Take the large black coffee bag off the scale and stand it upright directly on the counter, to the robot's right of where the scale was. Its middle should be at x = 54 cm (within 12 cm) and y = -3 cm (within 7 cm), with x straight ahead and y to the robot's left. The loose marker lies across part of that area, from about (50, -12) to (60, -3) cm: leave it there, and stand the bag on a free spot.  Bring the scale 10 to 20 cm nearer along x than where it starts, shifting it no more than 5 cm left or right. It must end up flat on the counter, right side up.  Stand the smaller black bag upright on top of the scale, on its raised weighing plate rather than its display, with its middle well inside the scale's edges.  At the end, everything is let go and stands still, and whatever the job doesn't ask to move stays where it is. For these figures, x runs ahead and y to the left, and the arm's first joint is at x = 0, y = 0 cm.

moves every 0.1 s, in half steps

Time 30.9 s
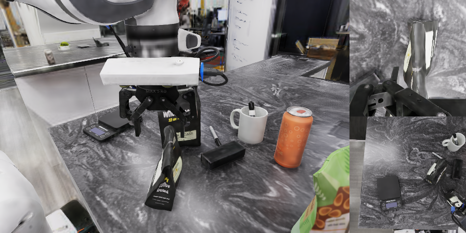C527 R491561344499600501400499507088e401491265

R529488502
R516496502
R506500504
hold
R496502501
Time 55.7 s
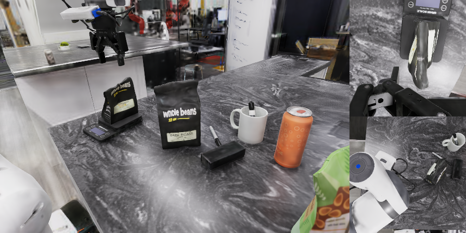C527 R444543429501600499416501555088e420475311

hold
hold
hold
hold
hold
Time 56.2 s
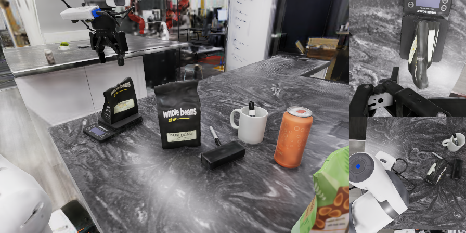C527 R444543429501600499416501554088e420475311

hold
hold
hold
hold
hold
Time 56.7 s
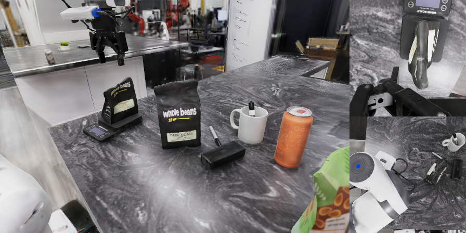C527 R444543429501600499416501555088e420475311

done
